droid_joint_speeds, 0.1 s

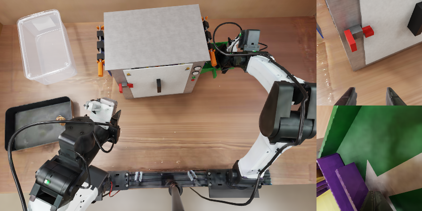R joints -4 117 79 -19 -38 48, 487 -183 90, 47 57 -67, -45 -50 -74, 0. L joints -25 33 40 -43 -3 -1, 216 169 231, 76 -28 -58, -35 -94 -1, 26. Camera 64 30 783, 30 0 -96, -2 -100 -1

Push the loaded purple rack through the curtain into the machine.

[0.06, -0.01, -0.03, 0.05, 0.03, 0.06, 1.00, 0.00, 0.00, 0.00, 0.00, 0.00, 0.00, 0.73]
